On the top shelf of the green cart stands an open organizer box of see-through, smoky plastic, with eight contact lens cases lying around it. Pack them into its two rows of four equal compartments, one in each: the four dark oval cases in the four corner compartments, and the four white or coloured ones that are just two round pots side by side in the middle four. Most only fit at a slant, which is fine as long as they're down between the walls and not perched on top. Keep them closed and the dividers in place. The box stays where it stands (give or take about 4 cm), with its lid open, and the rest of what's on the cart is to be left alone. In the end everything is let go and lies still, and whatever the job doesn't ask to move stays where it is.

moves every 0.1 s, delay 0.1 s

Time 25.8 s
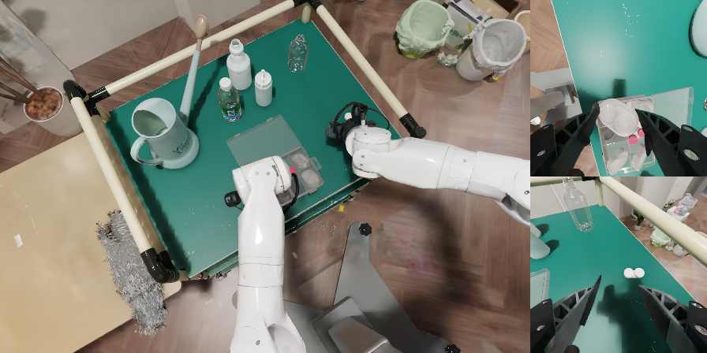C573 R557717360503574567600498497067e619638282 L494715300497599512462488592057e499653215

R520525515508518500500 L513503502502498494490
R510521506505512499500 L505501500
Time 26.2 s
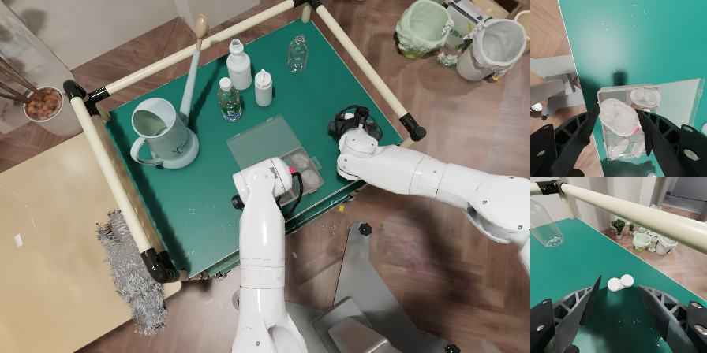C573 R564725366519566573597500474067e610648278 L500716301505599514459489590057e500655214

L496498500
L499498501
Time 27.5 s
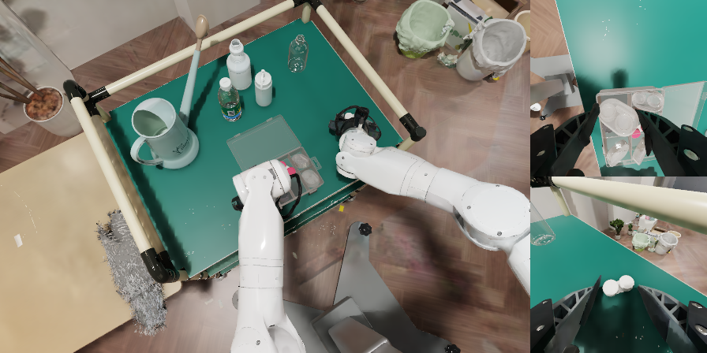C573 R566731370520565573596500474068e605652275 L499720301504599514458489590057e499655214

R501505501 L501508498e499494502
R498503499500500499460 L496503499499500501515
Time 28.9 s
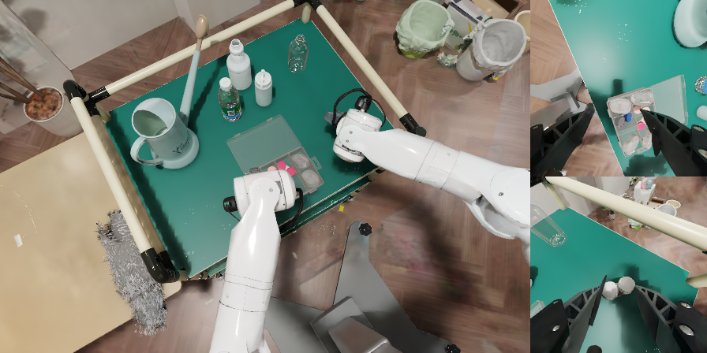C573 R556714357516584552591507460051e609641280 L492704292493598517484482597074e486646204

R455488451485506513490 L464496460503520513505e468484449
R457494450484506512490 L472502469501514510508
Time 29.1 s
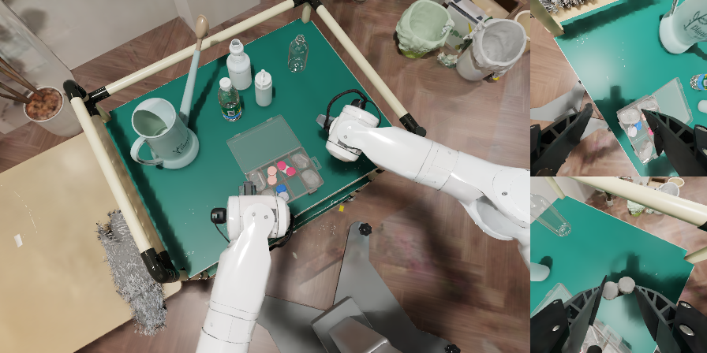C573 R548711347510590542589511455051e607640279 L484702284486597521501479598079e478644194

R458496452485507512490 L483505480501509507505
R459501452485507512490 L494505491500505503500
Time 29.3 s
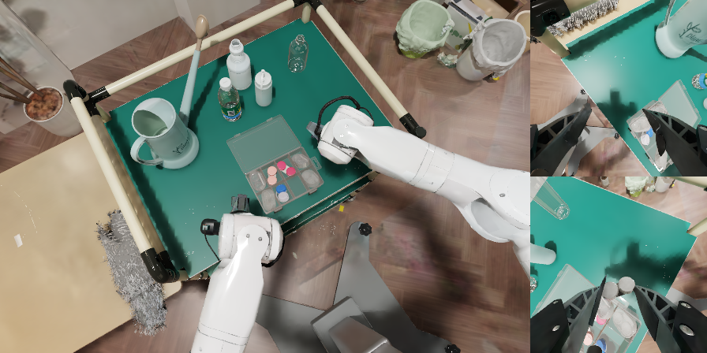C573 R539710337504595531585513449051e604640278 L479702279481595524511478597083e475642187

R459505451484507511490 L499504495e497491497
R464511457486506510490 Le498489500
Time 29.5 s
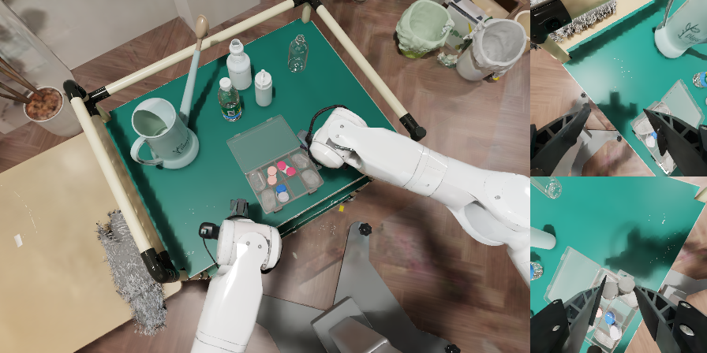C573 R530710327497598520581514443051e601641277 L478703277481595524515478597085e474641185

R467515461487506510490 L497499500
R480517475491504507490
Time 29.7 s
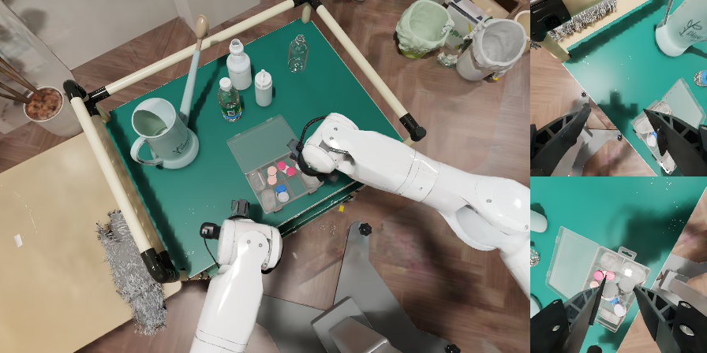C573 R523712319490599511577514438051e598643275 L478704277481595524515479597085e473639185

R489517486494502504490
R496510494497502502490
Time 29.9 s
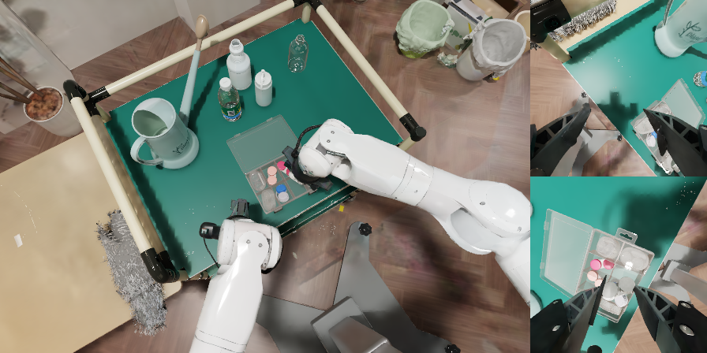C573 R519716314486599506575514436051e597646274 L478703277480595524515479597085e473639185

R498503497 Le499494500
R498499499 Le499494500
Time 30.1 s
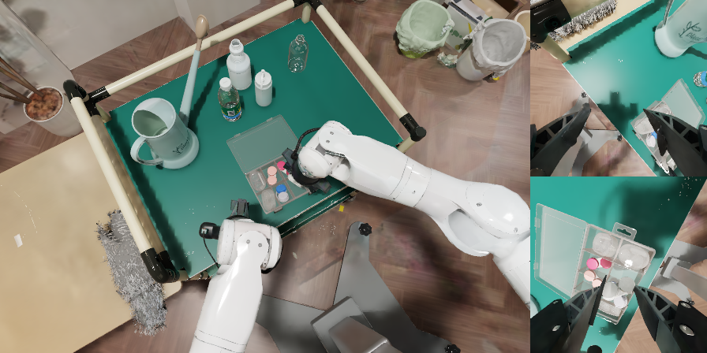C573 R519718313486599504574514434051e597647274 L478704277481595524515479597085e473639186

L498499500
hold
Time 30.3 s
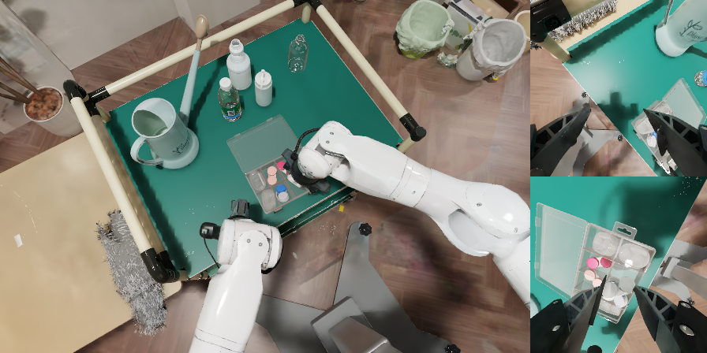C573 R519718313485599504574514434051e597647274 L478704277481595524515479597085e473638186

hold
hold
hold
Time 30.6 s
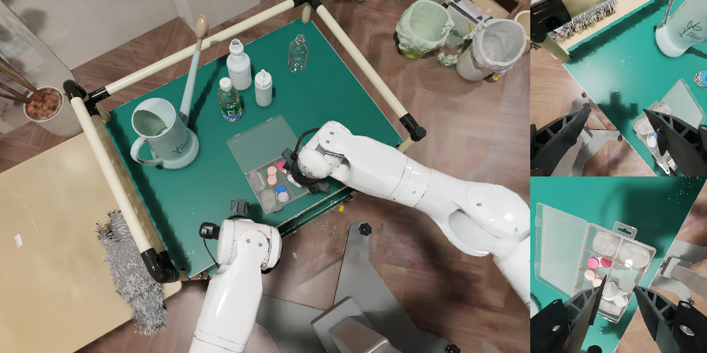C573 R519718313485599504574514434051e597647274 L478704277480595524515479597085e473638186

hold
hold
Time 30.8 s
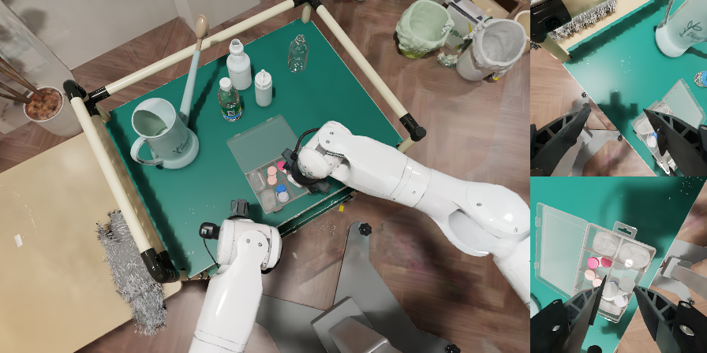C573 R519718313485599504574514434051e597647274 L478704277480595524515479597085e473638186

hold
R502506502499500499490
R504513503498501498490
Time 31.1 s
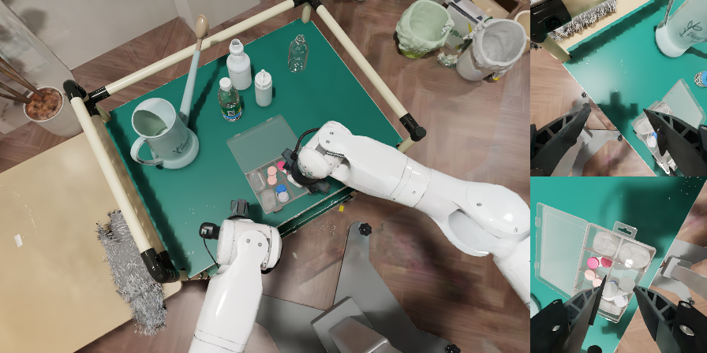C573 R519718313485599504574514434051e597647274 L478704277481595524515479597085e473638186

R504516502498502498490
R502515500
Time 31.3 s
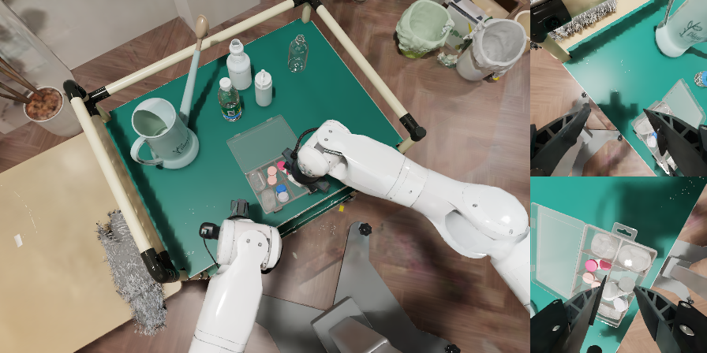C573 R519720314486599503574512433051e595647273 L478704277481595524515479597085e473638186

R501511499
R501507499e495507495
